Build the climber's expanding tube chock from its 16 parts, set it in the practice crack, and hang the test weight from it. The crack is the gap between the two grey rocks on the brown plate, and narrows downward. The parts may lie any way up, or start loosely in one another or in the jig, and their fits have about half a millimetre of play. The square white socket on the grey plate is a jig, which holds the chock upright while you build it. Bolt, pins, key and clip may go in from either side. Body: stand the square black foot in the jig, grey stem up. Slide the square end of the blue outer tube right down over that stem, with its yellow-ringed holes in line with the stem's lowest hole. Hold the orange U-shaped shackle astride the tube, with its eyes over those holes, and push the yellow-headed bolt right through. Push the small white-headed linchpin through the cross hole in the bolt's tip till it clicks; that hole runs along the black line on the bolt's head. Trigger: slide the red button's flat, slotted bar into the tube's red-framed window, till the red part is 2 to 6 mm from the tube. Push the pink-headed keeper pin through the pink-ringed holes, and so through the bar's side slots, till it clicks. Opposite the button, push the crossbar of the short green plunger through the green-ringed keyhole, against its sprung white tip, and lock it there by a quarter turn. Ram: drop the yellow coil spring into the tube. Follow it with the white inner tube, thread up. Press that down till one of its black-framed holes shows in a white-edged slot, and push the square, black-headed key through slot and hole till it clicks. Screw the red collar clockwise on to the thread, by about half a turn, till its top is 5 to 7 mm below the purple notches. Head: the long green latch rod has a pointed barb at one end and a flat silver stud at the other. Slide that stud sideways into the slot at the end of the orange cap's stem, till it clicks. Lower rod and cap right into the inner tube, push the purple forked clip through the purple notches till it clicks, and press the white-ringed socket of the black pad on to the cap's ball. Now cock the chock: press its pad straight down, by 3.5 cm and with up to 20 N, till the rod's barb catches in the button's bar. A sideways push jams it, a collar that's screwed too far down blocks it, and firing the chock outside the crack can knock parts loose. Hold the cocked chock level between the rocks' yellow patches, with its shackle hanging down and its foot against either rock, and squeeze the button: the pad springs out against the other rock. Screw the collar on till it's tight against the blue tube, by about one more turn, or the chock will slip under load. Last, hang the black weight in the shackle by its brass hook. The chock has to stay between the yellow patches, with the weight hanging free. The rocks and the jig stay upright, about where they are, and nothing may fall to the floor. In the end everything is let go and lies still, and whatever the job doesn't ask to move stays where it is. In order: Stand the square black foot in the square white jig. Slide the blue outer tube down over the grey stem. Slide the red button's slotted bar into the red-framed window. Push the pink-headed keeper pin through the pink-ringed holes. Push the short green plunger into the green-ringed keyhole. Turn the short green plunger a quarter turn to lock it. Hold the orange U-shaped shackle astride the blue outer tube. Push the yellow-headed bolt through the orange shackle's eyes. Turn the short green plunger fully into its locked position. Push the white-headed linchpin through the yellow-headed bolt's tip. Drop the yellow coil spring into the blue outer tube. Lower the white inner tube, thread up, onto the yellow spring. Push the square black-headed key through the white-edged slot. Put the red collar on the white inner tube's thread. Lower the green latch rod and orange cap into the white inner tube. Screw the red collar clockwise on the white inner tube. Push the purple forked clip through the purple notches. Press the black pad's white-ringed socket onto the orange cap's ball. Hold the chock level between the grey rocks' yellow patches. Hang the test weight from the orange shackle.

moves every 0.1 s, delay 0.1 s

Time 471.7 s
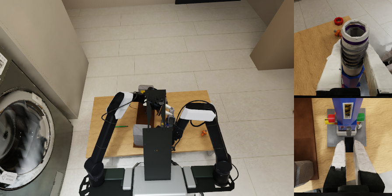C556 R528750359513571569598500482011 L533728375591523465464503407030

L500505500
L500503500
L500502500
hold
hold
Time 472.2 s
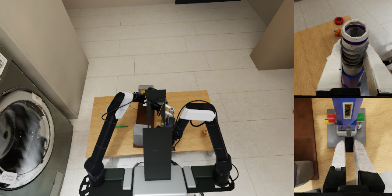C556 R528750359513571569598500482012 L533729375591523465464503407030

hold
L500505500
L500510500
L500513500
L500514499
L500512499
L500511500
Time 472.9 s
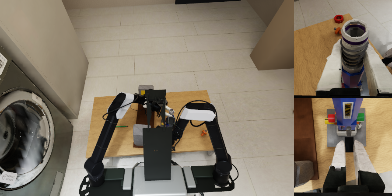C556 R528750359513571569598500482012 L533733375591522465464504407030

L500510500
L500510499
L500510499
L500510499
L500510499
L500510499
L500510499
L500509499
L500510499
L500510499
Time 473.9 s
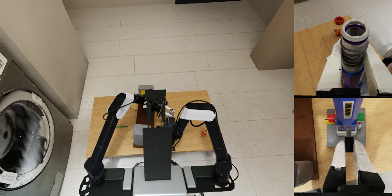C556 R528750359513571569598500482012 L533733375591521465463505407030

L500510499
L500509499
L500510499
R500499503 L500511500499500503490
R501498506 L501512502498500503490
R501497507 L501512501498500503490
R501496507 L500511501499499503490
R501495508 L499511501499499503490
R501495508 L499511500
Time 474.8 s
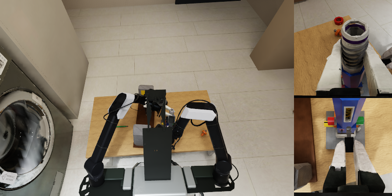C556 R528749361513571569598499482012 L534733375591520464463503407030

R500495508499501501490 L499510500
R500495507 L499509500
R501496505 L499507500
R501498502
hold
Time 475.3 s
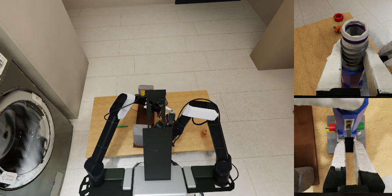C556 R528748364514571569598500481012 L534736375591522465464502407030

hold
hold
hold
L499498501
R500500501499501501490 L499497502499501499490
L499497502
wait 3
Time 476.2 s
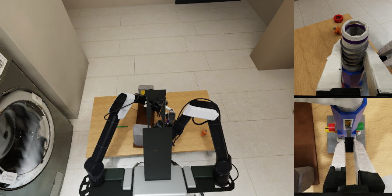C556 R529748364513572568598500481012 L534735376591521464463502407030

hold
hold
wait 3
L501503500
L500505500
L500504500
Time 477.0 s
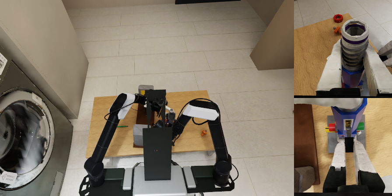C556 R528748364513572568598500481012 L534736376591521464463502407030

hold
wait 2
R500499501499499500490
R500498503498497499490
R501497505
R501499506
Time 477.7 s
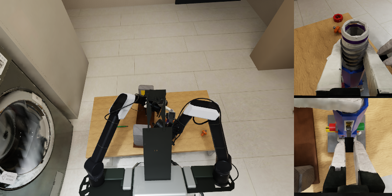C556 R528747365512573567598499483012 L533736376591521464463502407030

R501500505
R501500505
R500500505
R501500506
R500500504
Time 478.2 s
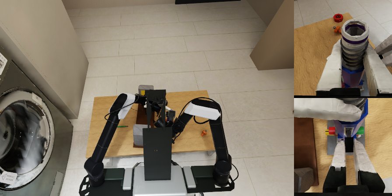C556 R529747367512574567599499484012 L533736376591521464463502407030

R501499503
R501499503
R501499503
R501499503
R501499503
R501499503
R501499502
R501499502
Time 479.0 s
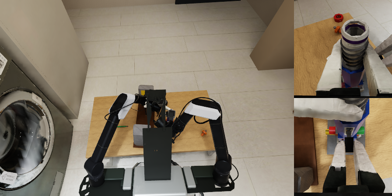C556 R529747367512574566599498485012 L533736376591521464463502407030

R501499502
R501499502
R500499502
R500499502
R501498502
R501497503
R501497504
R502497506
R502497508
R502497509
R502497511502503501490
R503497512502503501490
